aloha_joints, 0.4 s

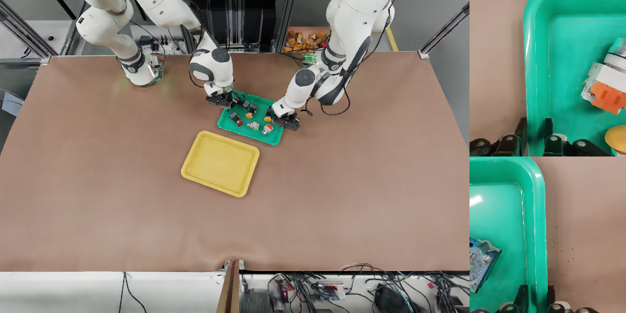R joints 57 25 7 -129 -9 155 93, 216 -38 23, 0 0 -100, -34 -94 0, 18. L joints -23 15 -14 -151 14 166 -29, 327 262 27, 0 -1 -100, -35 -94 1, 16. Camera 828 26 939, -34 -2 -94, 0 100 -2
[-0.404, 0.256, -0.238, -2.629, 0.249, 2.902, -0.512, 0.19, 0.996, 0.444, 0.125, -2.256, -0.162, 2.713, 1.624, 0.21]

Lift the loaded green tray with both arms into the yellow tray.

[-0.350, 0.083, -0.329, -2.642, 0.099, 2.747, -0.415, 0.01, 0.964, 0.309, 0.159, -2.278, -0.117, 2.600, 1.584, 0.00]
